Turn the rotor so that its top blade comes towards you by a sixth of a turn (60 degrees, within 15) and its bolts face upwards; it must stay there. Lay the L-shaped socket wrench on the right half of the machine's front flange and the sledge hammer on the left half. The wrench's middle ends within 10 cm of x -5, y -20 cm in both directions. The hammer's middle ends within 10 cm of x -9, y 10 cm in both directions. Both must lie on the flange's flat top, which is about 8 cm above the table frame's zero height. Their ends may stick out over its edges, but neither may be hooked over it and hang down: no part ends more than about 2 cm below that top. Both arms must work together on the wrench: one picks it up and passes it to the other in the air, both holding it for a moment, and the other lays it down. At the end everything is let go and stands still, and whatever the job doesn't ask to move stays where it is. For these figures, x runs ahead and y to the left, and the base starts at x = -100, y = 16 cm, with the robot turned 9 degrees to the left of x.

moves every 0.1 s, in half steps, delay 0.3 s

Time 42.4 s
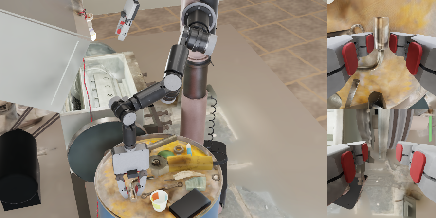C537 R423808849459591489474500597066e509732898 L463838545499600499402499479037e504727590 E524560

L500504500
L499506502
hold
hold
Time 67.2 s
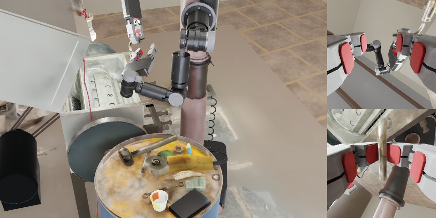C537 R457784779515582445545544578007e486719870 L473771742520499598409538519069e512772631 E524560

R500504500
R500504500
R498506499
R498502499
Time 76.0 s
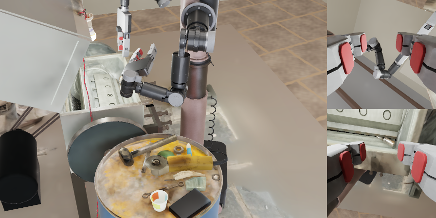C537 R433809798491599489465507593076e484729846 L473771742520499598409538519069e511772631 E524560

R482502490503504505500
R486502491e505510478
R488500492501502503514e504510480
R490500491499504504514
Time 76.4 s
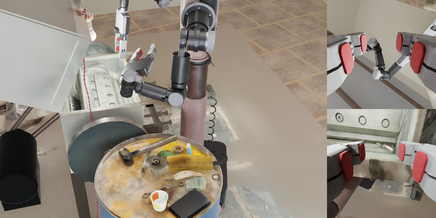C537 R428809796486599490468505595077e484729844 L473771742520499598409538519069e511772631 E524560

R490500492499504504500
R489502496
R491502497501502503500
R491500495
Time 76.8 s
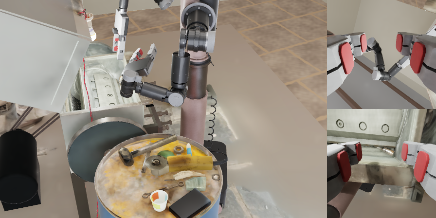C537 R425809794483598491470504595091e485730840 L473771742520499598409538519069e511772631 E524560

R493500496501502503500
R493500496
R493500496
R494500498501502503500
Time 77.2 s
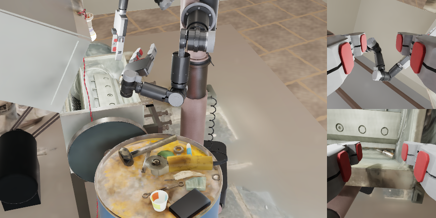C537 R424810793481598492471503596090e485730839 L473771742520499598409538519069e511772631 E524560

R494500498e504508489
R497500497
R497500495
R496502499
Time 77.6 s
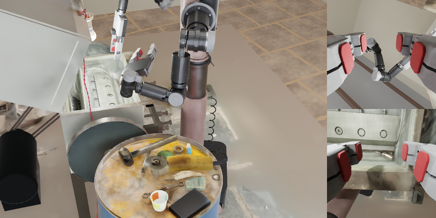C537 R422809792479598493473501596090e485729838 L473771742520499598409538519069e511772631 E524560

R496500499499502502500
R496500499
R495500496
R495500496
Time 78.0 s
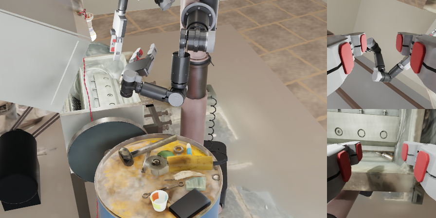C537 R421810792479597493473501596090e485730836 L473771742520499598409538519069e511772631 E524560

R496500499501500503500
R496500499
R497500497
R496500499500502500500
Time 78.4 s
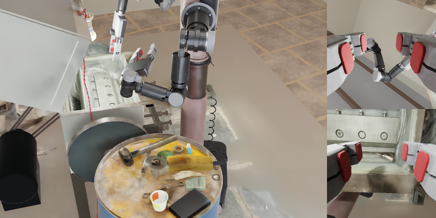C537 R420810791478597493474501596090e485730836 L473771742520499598409538519069e511772631 E524560

hold
hold
hold
hold
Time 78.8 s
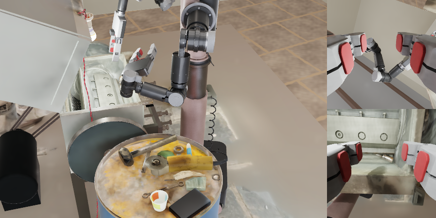C537 R420810791477597493474501597090e485730836 L473771742520499598409538519069e511772631 E524560

R508496509
R513494519499500504500
R508498513
R511496512
R515492520501500503500
R514492521501500504500
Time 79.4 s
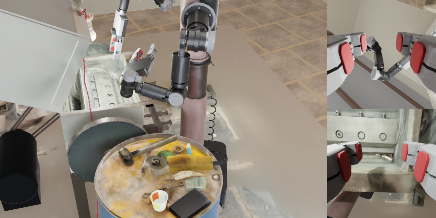C537 R421809793476597493474501597090e486733838 L473771742520499598409538519069e512772631 E524560

R514494521
R515494520499500504500e514532509
R515494520e516534508
R518494516497500501500
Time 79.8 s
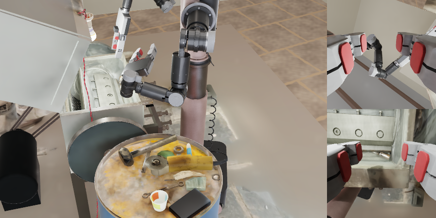C537 R424807797474596493474500597090e487737842 L473771742520499598409538519069e512772631 E524560

R515492520499500504500
R514494521
R517494520499500504500
R516494522
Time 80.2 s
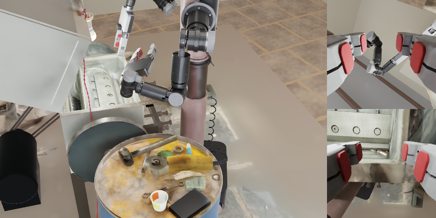C537 R427806800472596492474500597090e489741845 L473771742520499598409538519069e512772631 E524560

R516492522499500504500
R511494516e512518502
R512496515e511518497
R515494518497500501500
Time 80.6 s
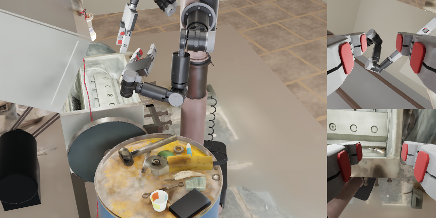C537 R430804806469595492474500597090e491746849 L473771742520499598409538519069e512772631 E524560

R515492520499500504500
R514494521
R513494519499500504500
R513494517
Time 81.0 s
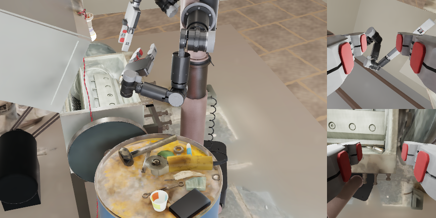C537 R433803810467594491475500597090e494749850 L473771742520499598409538519069e512772631 E524560

R513496517
R506498508
R506498508499500502500e509514492
R509496511e513516494
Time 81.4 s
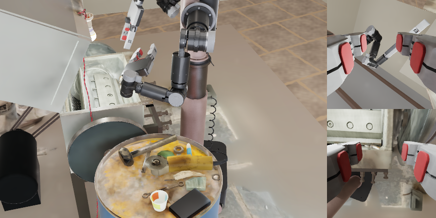C537 R436801814465593491474500597090e495751853 L473771742520499598409538519069e512772631 E524560

R510496508499500502500
R507496511
R508496509499500502500
R506496508
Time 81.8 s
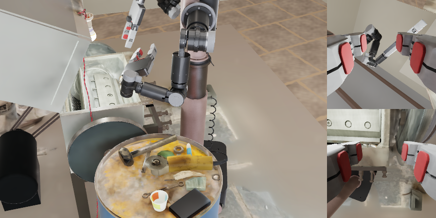C537 R438801816464593491475500597090e497753853 L473771742520499598409538519069e512772631 E524560

R506498508
R506498508e509512490
R504498508499500502500e511512487
R504498501
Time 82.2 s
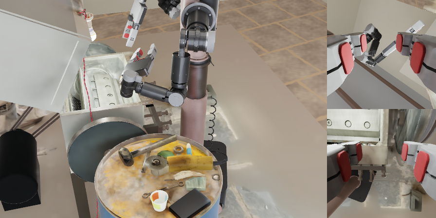C537 R439800818463592490475500597090e498754854 L473771742520499598409538519069e512772631 E524560

R505500504
R503498505
R503498503
R503498503e506508489
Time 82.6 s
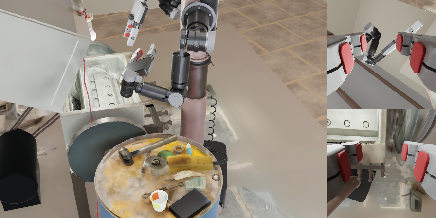C537 R440799820462592490475500597090e499756852 L473771742520499598409538519069e512772631 E524560

R503498505e508510488
R502498501497500501500
R501500503
R503500503
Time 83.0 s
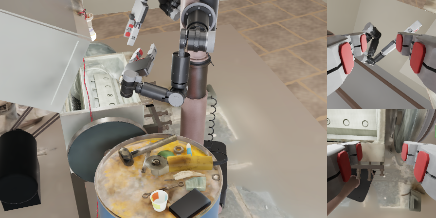C537 R441799821462592491475500597090e500756852 L473771742520499598409538519069e512772631 E524560

R503498503
R503498503e504506487
R503498503e507508485
R504500501
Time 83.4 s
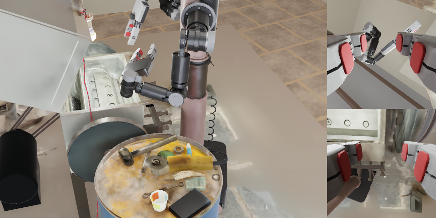C537 R441799821462592489475501597090e500757851 L473771742520499598409538519069e512772631 E524560

R501500503499500502500
hold
hold
hold
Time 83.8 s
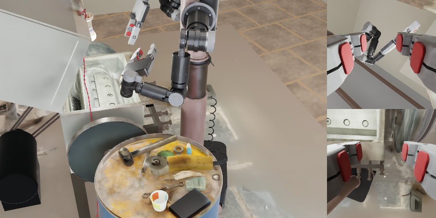C537 R442799822462592489475501597090e501758850 L473771742520499598409538519069e512772631 E524560

hold
L499502502498500506500
L497504503494500511500
L494508506492504518500
L491512508487506527500
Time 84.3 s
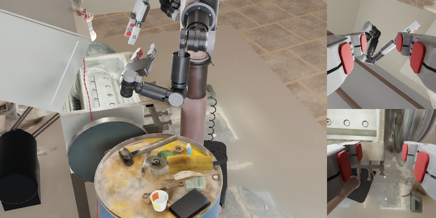C537 R442798822461592489475501597090e501758850 L473771742520500598409537519069e511772631 E524560

L489514509485504531500
L488514511485504531500
L490514511485506533496
L490512511485506533500
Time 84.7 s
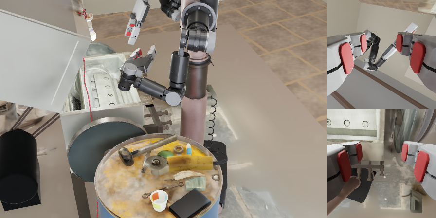C537 R442798822461592489475501597090e501758850 L472774743522511597405524519069e508771631 E524560

L490512511485506531500
L492514512485506531500
L490514511485506533500
L490512511485506533500
